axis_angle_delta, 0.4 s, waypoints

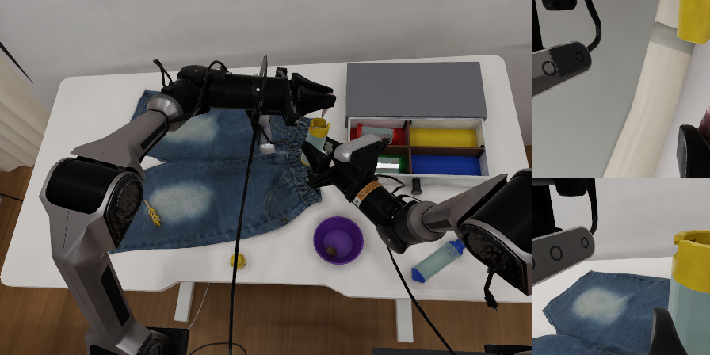R 374 20 187, 77 63 -12, 54 -73 -41, 35. L 415 1 280, 10 -95 -30, 93 20 -31, 15. Camera 1 1 856, 41 15 -90, 5 -99 -14

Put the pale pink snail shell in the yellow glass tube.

right position: 0.0 0.0 -0.1; rotation: -0.74 0.40 -0.54 0.4; gripper: 0.0
left position: -1.0 0.8 -1.9; rotation: -0.24 0.83 -0.49 8.0; gripper: 1.0
